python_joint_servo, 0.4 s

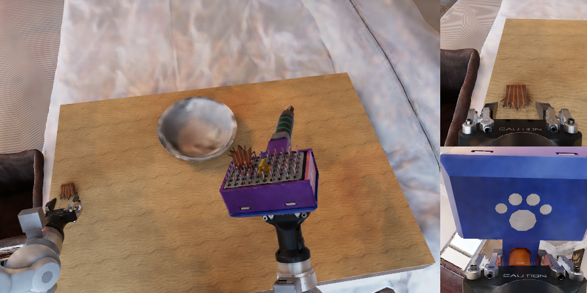R joints -76 55 -5 119 -24 11 48, 429 -121 365, 86 16 49, -7 -91 42, 42. L joints 141 17 -57 -114 -100 -27 -42, 472 413 93, 78 18 -60, 22 -98 -1, 57. Camera 86 -6 977, 53 0 -85, 0 -100 0
right.servo_j([-1.322, 0.952, -0.088, 2.068, -0.411, 0.184, 0.829])
right.gripper.move(0.042)
left.servo_j([2.468, 0.297, -1.000, -1.986, -1.745, -0.463, -0.735])
left.gripper.move(0.057)

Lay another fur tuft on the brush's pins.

right.gripper.move(0.028)
left.servo_j([2.494, 0.309, -1.025, -1.964, -1.755, -0.462, -0.724])
